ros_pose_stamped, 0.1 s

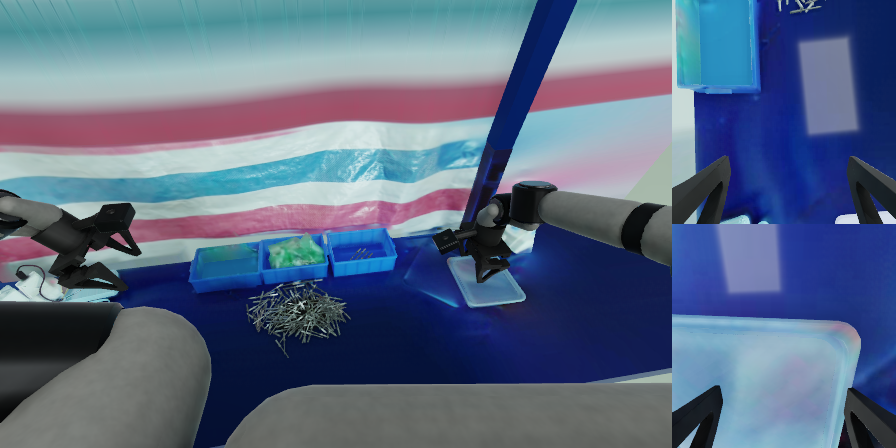R 518 -250 16, -9 1 -100, 98 16 -8, 74. L 416 426 150, 5 -46 -88, -99 -11 0, 73. Base. Camera 63 62 618, 70 0 -71, -1 -100 0
right_pose: {position: {x: 0.5183, y: -0.2502, z: 0.0157}, orientation: {x: -0.647, y: -0.761, z: 0.024, w: 0.037}}
right_gripper: {position: 0.0738}
left_pose: {position: {x: 0.4164, y: 0.4259, z: 0.1497}, orientation: {x: 0.723, y: -0.647, z: 0.179, w: 0.161}}
left_gripper: {position: 0.0731}
base: {forward: 0.0000, left: 0.0000, turn_left: 0.000}

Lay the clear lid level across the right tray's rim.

right_pose: {position: {x: 0.5105, y: -0.2576, z: 0.0152}, orientation: {x: -0.646, y: -0.762, z: 0.024, w: 0.037}}
right_gripper: {position: 0.0744}
left_pose: {position: {x: 0.4165, y: 0.4256, z: 0.1498}, orientation: {x: 0.724, y: -0.647, z: 0.179, w: 0.161}}
left_gripper: {position: 0.0738}
